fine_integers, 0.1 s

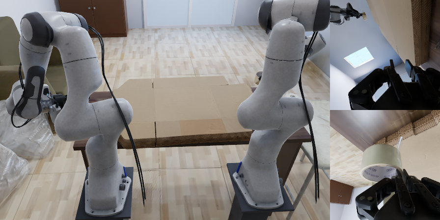R 527 -482 180, 35 51 -78, -84 53 -2, 9. L 412 447 156, 44 -88 -19, 31 34 -89, 30. Camera -691 105 895, 80 -4 -60, -5 -100 0
52723,-48246,18025,-12226,21989,3972,901,41211,44721,15606,-285,20634,-15370,3006

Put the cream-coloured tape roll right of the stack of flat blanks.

53689,-53501,14055,-12658,21900,4373,0,38996,52852,13120,-4309,19107,-16988,2949
